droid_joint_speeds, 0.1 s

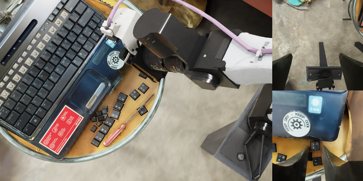R joints 9 73 24 0 0 0, 281 -185 20, 65 10 -75, 16 -99 1, 26. L joints 12 86 110 -86 5 10, 279 279 305, 47 0 -88, 0 -100 0, 87. Camera 150 4 757, 13 -18 -98, -81 -58 0

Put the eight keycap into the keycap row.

[-0.01, -0.21, -0.01, 0.00, -0.03, -0.01, 0.70, 0.00, 0.00, 0.00, 0.00, 0.00, 0.00, 0.00]
